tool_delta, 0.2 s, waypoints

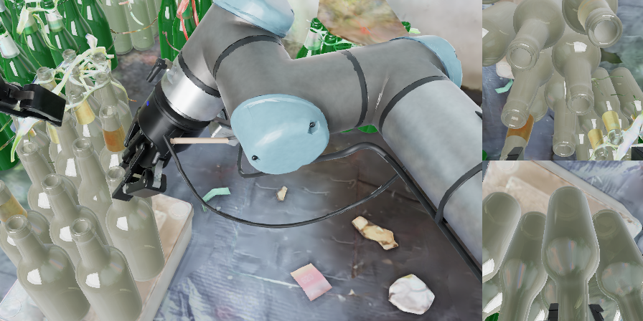R -152 490 365, -57 82 -11, 19 1 -98, 28. L -277 424 427, 9 87 49, -99 2 14, 87. Camera 850, 1 77 64, 100 -2 0

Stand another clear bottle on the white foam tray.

R500499498500500500472
